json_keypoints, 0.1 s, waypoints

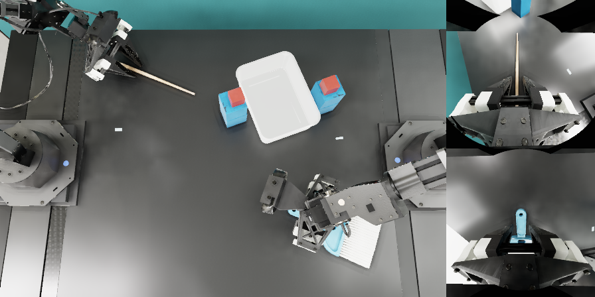R -119 -175 18, 0 1 -100, 93 -36 -1, 43. L 240 240 18, -30 -68 -67, -92 40 2, 28. Camera -161 0 815, 24 2 -97, 1 -100 -2
{"right": {"points": [-119.0, -175.7, 138.1, -148.5, -163.3, 18.3, -89.9, -185.9, 17.9]}, "left": {"points": [276.7, 320.7, 98.0, 218.4, 249.0, 17.9, 262.1, 230.1, 17.1]}}

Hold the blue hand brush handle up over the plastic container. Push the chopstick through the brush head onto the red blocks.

{"right": {"points": [-120.7, -175.2, 135.0, -150.0, -164.5, 14.8, -90.4, -187.3, 15.2]}, "left": {"points": [276.9, 321.4, 98.1, 219.2, 249.7, 17.5, 262.6, 231.1, 16.9]}}
